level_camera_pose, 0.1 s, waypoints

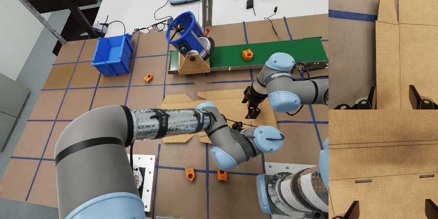R 228 824 345, -18 97 -13, -5 -14 -99, 88. L 145 814 206, -16 95 26, 4 -26 96, 50. Camera 859, -20 89 42, 98 22 0
R557706336482597487495486401088 L536703301484595526504474596050

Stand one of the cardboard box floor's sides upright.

R558709336482598487496486401088 L536707301484595526505475597050
